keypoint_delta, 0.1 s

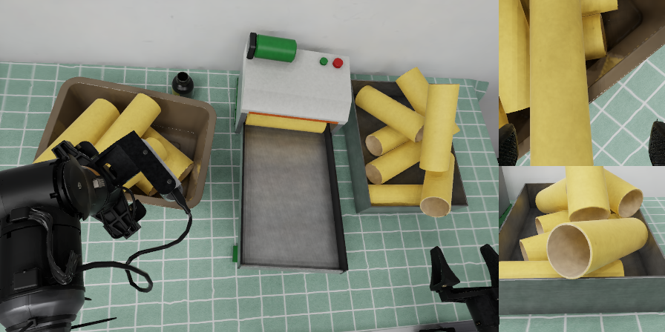R 499 587 60, -3 28 96, 100 -2 4, 100. L -111 530 140, 5 95 30, 67 19 -72, 74. Camera 733, 16 93 33, 99 -17 0

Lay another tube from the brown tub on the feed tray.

R500500500 L484498494496504500486497502
